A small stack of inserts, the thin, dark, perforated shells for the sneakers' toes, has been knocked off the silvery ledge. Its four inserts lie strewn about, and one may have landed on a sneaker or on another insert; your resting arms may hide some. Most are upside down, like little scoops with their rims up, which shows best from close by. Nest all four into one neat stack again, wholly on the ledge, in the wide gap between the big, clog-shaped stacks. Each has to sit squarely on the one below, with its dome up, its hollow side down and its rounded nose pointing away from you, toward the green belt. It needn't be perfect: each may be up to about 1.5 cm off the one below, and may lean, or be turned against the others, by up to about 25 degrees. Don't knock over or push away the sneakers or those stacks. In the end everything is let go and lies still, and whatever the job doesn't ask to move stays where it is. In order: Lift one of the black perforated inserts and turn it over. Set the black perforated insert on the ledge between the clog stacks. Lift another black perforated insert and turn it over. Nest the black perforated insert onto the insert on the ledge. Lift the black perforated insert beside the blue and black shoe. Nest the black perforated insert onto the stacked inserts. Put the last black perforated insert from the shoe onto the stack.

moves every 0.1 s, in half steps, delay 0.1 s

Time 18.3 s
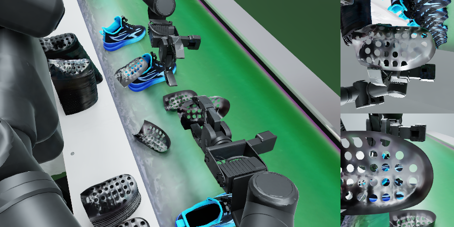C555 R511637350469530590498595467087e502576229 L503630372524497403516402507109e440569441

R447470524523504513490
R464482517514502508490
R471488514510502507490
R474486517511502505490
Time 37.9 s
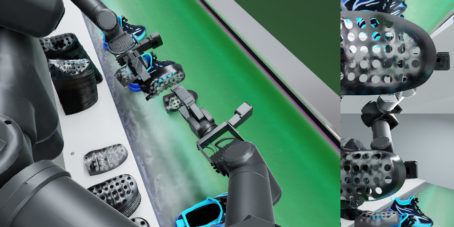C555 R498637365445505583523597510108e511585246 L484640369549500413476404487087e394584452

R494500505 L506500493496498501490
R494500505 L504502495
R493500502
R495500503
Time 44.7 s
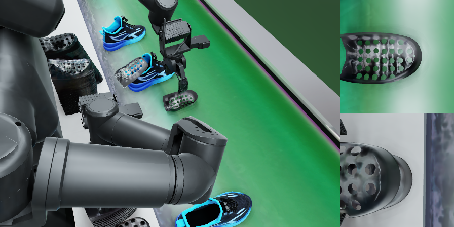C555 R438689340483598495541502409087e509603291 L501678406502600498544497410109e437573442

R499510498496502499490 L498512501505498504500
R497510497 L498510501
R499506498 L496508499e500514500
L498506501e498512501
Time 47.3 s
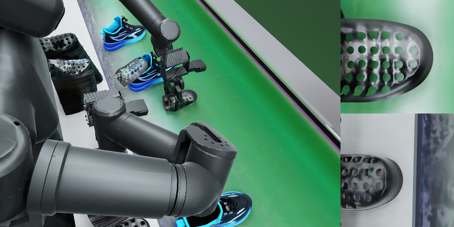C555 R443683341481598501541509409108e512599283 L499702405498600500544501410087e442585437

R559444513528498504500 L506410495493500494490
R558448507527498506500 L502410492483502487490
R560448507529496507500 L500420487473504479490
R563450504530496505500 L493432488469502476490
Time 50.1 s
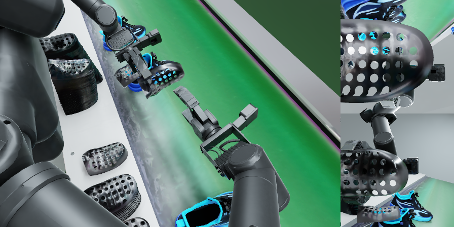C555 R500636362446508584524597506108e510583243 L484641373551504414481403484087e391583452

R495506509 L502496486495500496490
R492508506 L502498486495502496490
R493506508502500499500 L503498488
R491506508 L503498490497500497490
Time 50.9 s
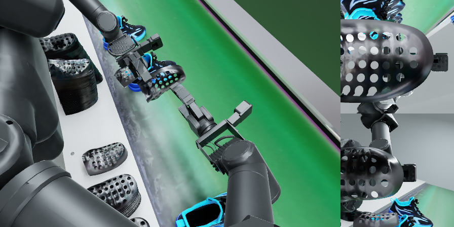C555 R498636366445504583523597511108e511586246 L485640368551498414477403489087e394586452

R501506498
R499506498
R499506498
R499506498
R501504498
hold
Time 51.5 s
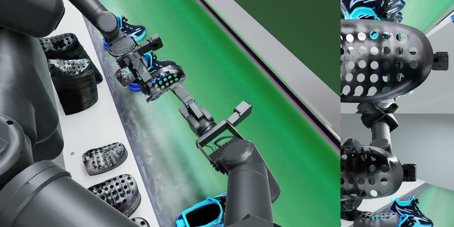C555 R498637366445505583524597510108e511586247 L485640368551498414477403489087e394586452

hold
R490502512
R483502524
R470498539
R466498544
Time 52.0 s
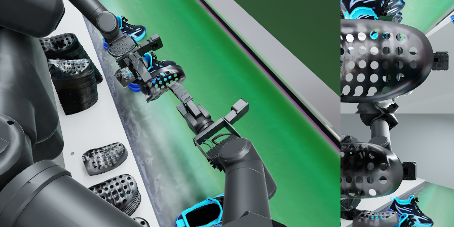C555 R496637369445505584524597510108e511587248 L485640368551498414477403489087e394586452

R464498546
R466500546
R472500538
R477500529
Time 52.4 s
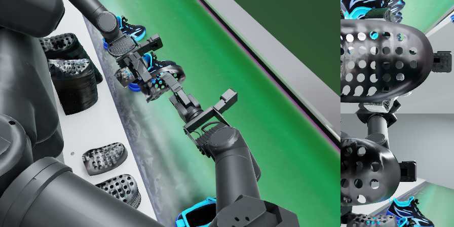C555 R490638378445505583524597510108e512589253 L485640368551498414477403489087e394586452

R489500516501498502460
R494498507501498502460
R501500502500500500460
R499500502500500500473
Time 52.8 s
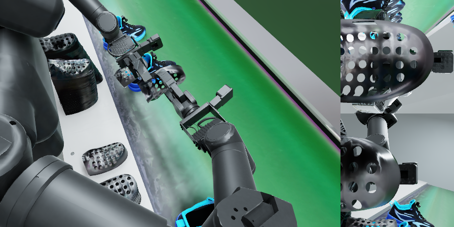C555 R488637381444504583523597511086e513590255 L485640368551498414477403489087e394586452

R499500502500500500475
R499500502498500499475
R499500502500500500475
hold
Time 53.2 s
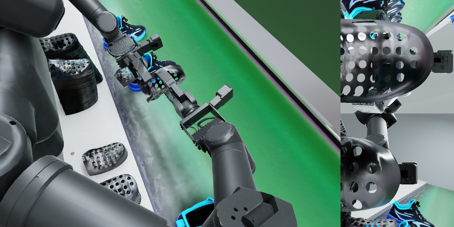C555 R488637381444504583523597510086e513590255 L485640368551498414477403489087e394586452

hold
L501500498500500500522
L501500498500500500522
L501500498500500500519
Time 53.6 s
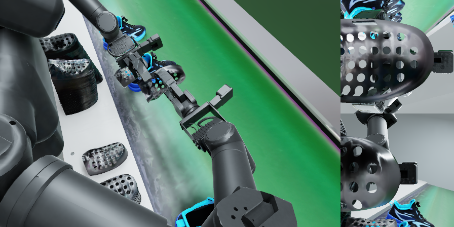C555 R488637381444504583523597511086e513590255 L485639368551497414477403489093e394586452

L501502502500500500510
hold
hold
hold
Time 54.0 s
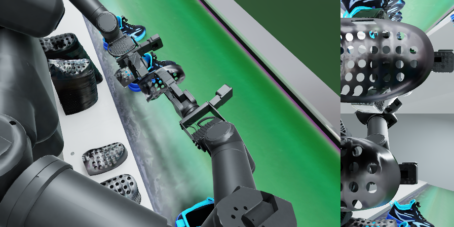C555 R488637381444504583523597511086e513590255 L485639368551497414477403489109e394586452

hold
R510500486 L492500512
R519500472 L484500527
R510510457488502497490 L476502547507498504500
R494518450481502492490 L469504556514496508500
R470520452478502491490 L466500559521494514500
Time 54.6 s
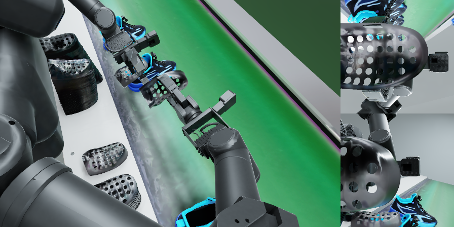C555 R489639375445509583524597505086e512588251 L481640374551501414479403487109e388583452

R459526457473504492490 L467494557526492518500
R451526461469504491490 L471488556528490519500
R450528465467504490490 L470488552528492519500
R449524468467502490490 L472488546528492519500
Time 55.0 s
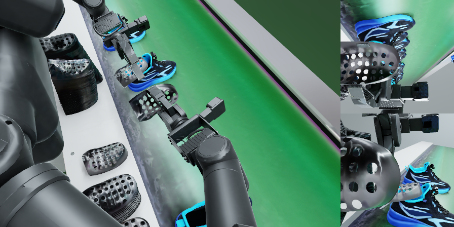C555 R481647366450531581530594483086e509584242 L473641386553525419495406467109e373577449

R451526469467502490490 L476490545530492519500
R454526472468504489490 L475490543528492519500
R454526472466504488490 L475490543528492519500
R452524473465502490490 L475494543529494521500
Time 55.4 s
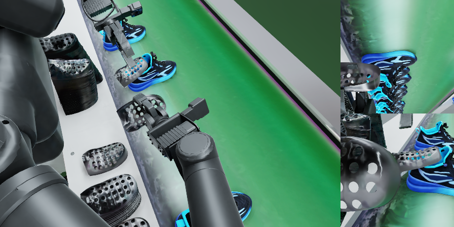C555 R472654359456555571536583458086e508582239 L467641395552550430513415449109e363573445

R451524475465502490490 L477494543530494519500
R451526475465502490490 L476496541528492519500
R449526475467502490490 L474498540527492521500
R450528477467502490490 L474498538527494521500
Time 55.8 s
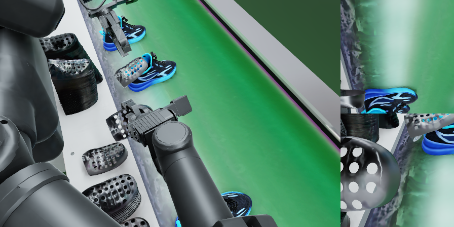C555 R464661354463575555540566436086e510582243 L462641404545571446529431433109e359571443

R447530476465502492490 L474500538527494521500
R445532475465502492490 L472504540529492521500
R445532475465502492490 L472506540529492521500
R443536473465502492490 L470508539527492521500
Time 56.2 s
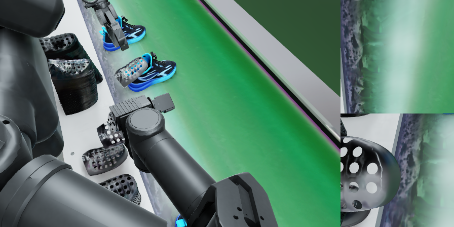C555 R456668348472590534541543420086e513587255 L456642413534587466542453422109e358570443

R443540475467500492490 L472510540527494521500
R443544475467500492490 L470516539527494521500
R450542477469502491490 L473520536525494520500
R465526485480500496490 L482514520515496513500
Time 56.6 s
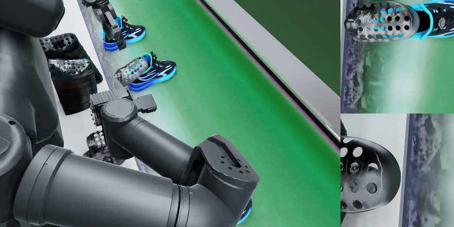C555 R447677343479597511541519411086e514595274 L449644422521597487552478418109e359569443

R472524490486500498490 L488518513512498510500
R482528491487502496490 L487524517514496510500
R478526489488500497490 L486524511511496512500
R483522493490500497490e492504541 L488522507508498509500
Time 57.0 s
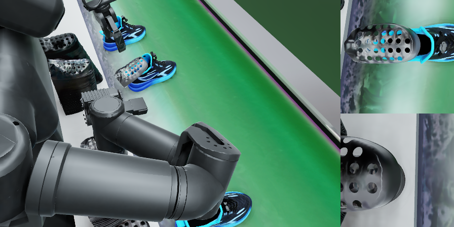C555 R442682341482598501541508409086e511600284 L447648426514599498556491418109e361569444

R487516494492500498490e494498534 L490516505505500506500
R498512499 L493514504505498506500
R498510499496500499490 L498514501505498504500
R496510499 L497514497
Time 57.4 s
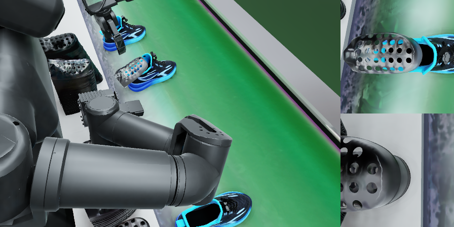C555 R440685340483598496540503409086e510601290 L446651428510599503557496418109e363570445

R494510498496500499490 L494514498501500502500
R497510497 L496514499503500505500
R496510499 L498512499
R496508499498500499490 L499510498501500502500
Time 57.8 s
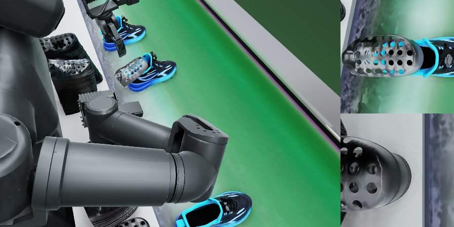C555 R439688339484598494540501408086e509602291 L445653428508600505557499418109e364570446

R496504499 L498508499
L496504499
hold
hold
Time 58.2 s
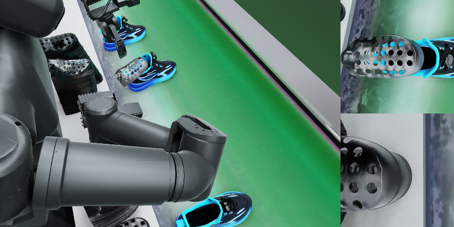C555 R439688339484598493540500408086e509603292 L445654428507600505557500418109e365571446

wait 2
R498508499 L505518504502500499500
R498518501501500496490 L514536508503500497500
R498524501 L521552508504500495500
R496526499 L521560512505498491500
R500520500 L518564509505498491500
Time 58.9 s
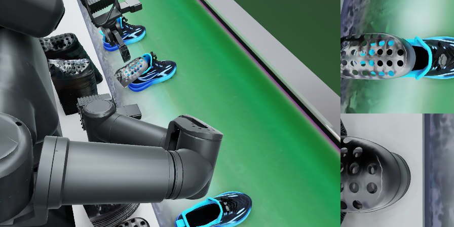C555 R439692339486599494540500408086e508604293 L449662430512599508557500418109e367572447

R498512499 L516564511506498493500
R498506501500498500523 L514566508506500495500
R498502499500498500523 L514568508504500495500
R500500500502500501520 L510568507
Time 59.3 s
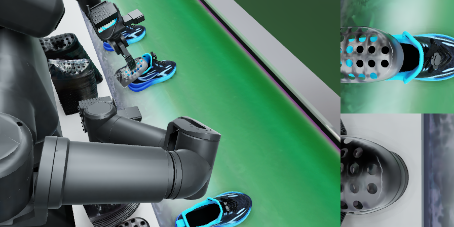C555 R438694339486599494540500408093e507605293 L453675433518598513558500418109e371575448

R500500500502500501509 L507568506
R502486501 L505554506
R503472503 L503540505
R508452507 L503520503499500502460
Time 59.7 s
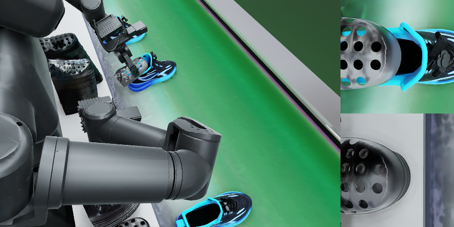C555 R438693339485599494540500408108e508605293 L455686434518597513558500418109e376578450

R513440506 L500506500499500502460
R514436508 L500500500500500500460
R516438509503500497500 L502500501500500500470
R521438508504500493500 L500480500500500500474
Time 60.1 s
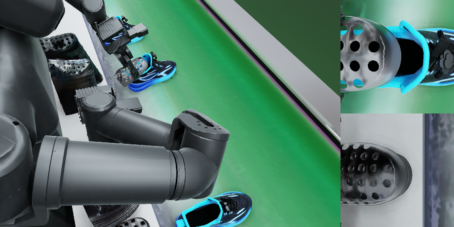C555 R440682339486599493540500408108e510600292 L455688435518598513558501418087e377579450

R522438504504500493500e516450509 L498458499500500500474
R524438503504500495500e518446503 L502428501501500498474
R530438505506500493500 L502408499
R533446501506500493500 L506410487501500498490
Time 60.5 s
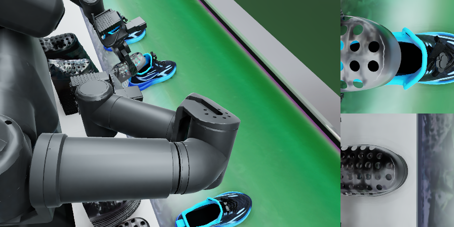C555 R444670339489599495540499408108e513592293 L453679434516598513558501418087e374576449

R530452498504500493500 L509420476500502500490
R530456496504500495500e513454485 L510436457498504501490
R532460497504500495500e514454481 L512448451498504501490
R538462499504500493500 L511460443498504501490
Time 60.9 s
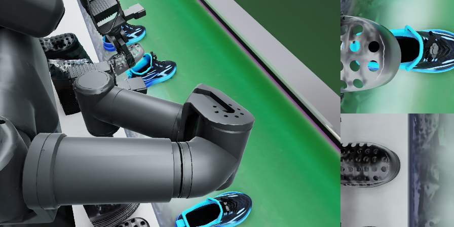C555 R449661338493600496540499408108e515584290 L454664427514598511557501418087e371574449

R535466496504500493500 L512466439498504501490
R535468494504500493500 L509472434497506503490
R536470490504500495500 L509474434496506505490
R541472489504500495500 L509480434496506505490
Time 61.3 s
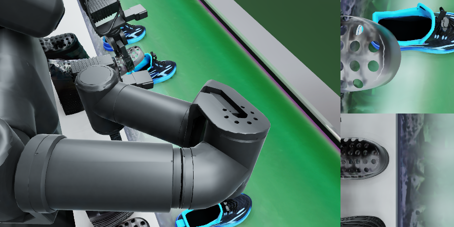C555 R456654337497600498540499408108e517578284 L454658415511599509555501416087e377575450

R543476490504500493500 L509484432497506503490
R543478490504500493500 L506488431497506503490
R543480488504500495500e500462450 L502490428496506505490
R544482486504500495500e499462448 L500494427496506507490
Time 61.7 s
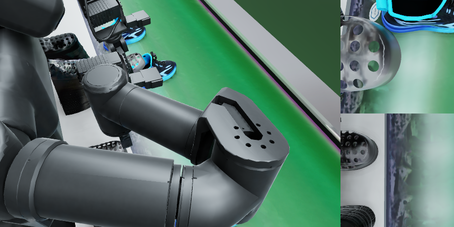C555 R464650334501600500540500409108e518573274 L456655402508599507552502415087e387577452

R546484486504500493500 L499498427494506507490
R544488484504502493500 L496502428496506507490
R544490484504502493500 L495504430496506507490e582496497
R544492484504500495500 L494508427496506507490e588490492
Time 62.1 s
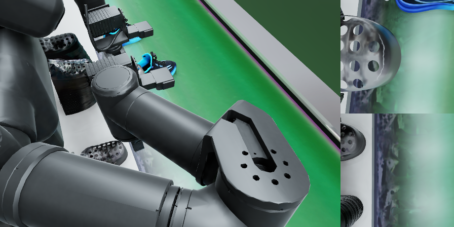C555 R472648331505600502540500408108e517568264 L456655387504600503549501413087e402580452

R544492484502500494500 L496508436498504506490
R548494485502502492500e487476452 L491512433496506505490
R546496484504502493500e484476454 L489514432496506507490
R549498483504502495500 L487518432496506507490e591494468
